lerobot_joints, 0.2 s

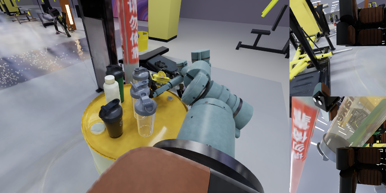R joints -67 11 51 -29 -10 -113 -66, 373 -663 97, 81 -23 54, -20 -97 -11, 75, tips -68 -62 114, -95 -155 118, -69 -161 116, -14 -82 62, 5 -92 52. L joints -81 -74 -125 78 -78 -108 -1, 362 367 -179, 83 32 -46, 31 -95 -9, 147, tips -81 47 121, -118 210 87, -92 222 82, -12 82 61, 8 92 53. Torso joints 82. Base. Head -61 38. Camera 25 -52 532, 38 -70 -60, -88 -47 0
{"right_j1.pos": -66.8, "right_j2.pos": 10.8, "right_j3.pos": 50.7, "right_j4.pos": -28.8, "right_j5.pos": -10.4, "right_j6.pos": -113.1, "right_j7.pos": -66.4, "right_grip.pos": 52, "right_thumb_x.pos": -67.6, "right_thumb_y.pos": -62.1, "right_thumb_z.pos": 114.3, "right_index_x.pos": -95.4, "right_index_y.pos": -154.6, "right_index_z.pos": 118.3, "right_middle_x.pos": -68.8, "right_middle_y.pos": -160.6, "right_middle_z.pos": 115.8, "right_ring_x.pos": -14.1, "right_ring_y.pos": -81.6, "right_ring_z.pos": 61.9, "right_little_x.pos": 5.4, "right_little_y.pos": -91.6, "right_little_z.pos": 51.8, "left_j1.pos": -80.7, "left_j2.pos": -73.5, "left_j3.pos": -124.8, "left_j4.pos": 77.8, "left_j5.pos": -78.1, "left_j6.pos": -107.8, "left_j7.pos": -0.9, "left_grip.pos": 100, "left_thumb_x.pos": -80.9, "left_thumb_y.pos": 46.9, "left_thumb_z.pos": 120.8, "left_index_x.pos": -118.1, "left_index_y.pos": 210.3, "left_index_z.pos": 86.7, "left_middle_x.pos": -92.3, "left_middle_y.pos": 222.2, "left_middle_z.pos": 82.0, "left_ring_x.pos": -12.1, "left_ring_y.pos": 82.4, "left_ring_z.pos": 60.7, "left_little_x.pos": 8.3, "left_little_y.pos": 91.7, "left_little_z.pos": 52.9, "t1.pos": 82.0, "forward.pos": 0.0, "left.pos": 0.0, "turn_left.pos": 0.0, "pan.pos": -61.5, "tilt.pos": 37.5}

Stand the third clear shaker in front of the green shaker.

{"right_j1.pos": -66.8, "right_j2.pos": 10.8, "right_j3.pos": 50.7, "right_j4.pos": -28.8, "right_j5.pos": -10.4, "right_j6.pos": -113.1, "right_j7.pos": -66.4, "right_grip.pos": 24, "right_thumb_x.pos": -68.5, "right_thumb_y.pos": -62.3, "right_thumb_z.pos": 114.4, "right_index_x.pos": -95.7, "right_index_y.pos": -155.1, "right_index_z.pos": 118.2, "right_middle_x.pos": -68.8, "right_middle_y.pos": -160.7, "right_middle_z.pos": 115.8, "right_ring_x.pos": -14.1, "right_ring_y.pos": -81.5, "right_ring_z.pos": 61.6, "right_little_x.pos": 5.4, "right_little_y.pos": -91.6, "right_little_z.pos": 51.8, "left_j1.pos": -80.7, "left_j2.pos": -73.5, "left_j3.pos": -124.8, "left_j4.pos": 77.8, "left_j5.pos": -78.1, "left_j6.pos": -107.8, "left_j7.pos": -0.9, "left_grip.pos": 100, "left_thumb_x.pos": -80.9, "left_thumb_y.pos": 46.9, "left_thumb_z.pos": 120.8, "left_index_x.pos": -118.0, "left_index_y.pos": 210.3, "left_index_z.pos": 86.7, "left_middle_x.pos": -92.3, "left_middle_y.pos": 222.1, "left_middle_z.pos": 82.1, "left_ring_x.pos": -12.2, "left_ring_y.pos": 82.5, "left_ring_z.pos": 61.0, "left_little_x.pos": 8.3, "left_little_y.pos": 91.7, "left_little_z.pos": 52.8, "t1.pos": 82.0, "forward.pos": 0.0, "left.pos": 0.0, "turn_left.pos": 0.0, "pan.pos": -61.4, "tilt.pos": 37.5}
